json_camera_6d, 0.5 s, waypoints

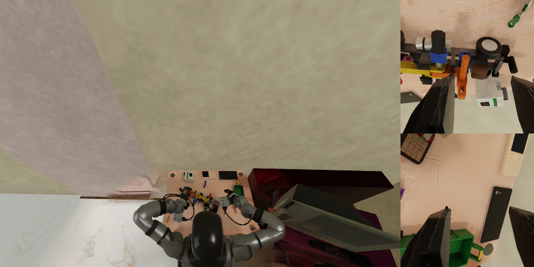R 165 389 1002, -32 12 94, -20 -98 5, 46. L -99 425 962, 8 31 95, -96 -22 15, 44. Camera 1145, 2 -64 -77
{"right": {"position": [0.165, 0.389, 1.002], "rotation": [-0.925, 0.174, -0.337, -0.203, -0.978, 0.052], "gripper": 0.046}, "left": {"position": [-0.099, 0.425, 0.962], "rotation": [-0.257, 0.924, -0.284, -0.963, -0.222, 0.150], "gripper": 0.044}}

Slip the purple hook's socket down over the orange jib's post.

{"right": {"position": [0.165, 0.445, 1.007], "rotation": [-0.729, 0.670, -0.138, -0.673, -0.739, -0.034], "gripper": 0.045}, "left": {"position": [-0.214, 0.542, 0.959], "rotation": [-0.303, 0.860, -0.411, -0.951, -0.248, 0.184], "gripper": 0.045}}
